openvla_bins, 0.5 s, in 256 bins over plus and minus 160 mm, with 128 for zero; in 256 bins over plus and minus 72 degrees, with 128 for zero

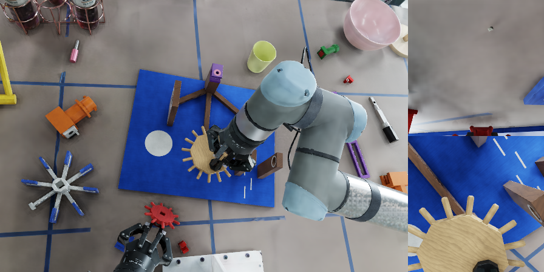R 33 63 753, -36 49 80, 73 68 -9, 10. L -115 218 782, 24 -48 84, -88 -47 -2, 22. Camera 850, 20 -33 -92

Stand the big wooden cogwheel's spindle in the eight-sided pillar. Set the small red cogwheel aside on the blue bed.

127 130 134 128 128 128 1 128 128 128 128 128 128 1
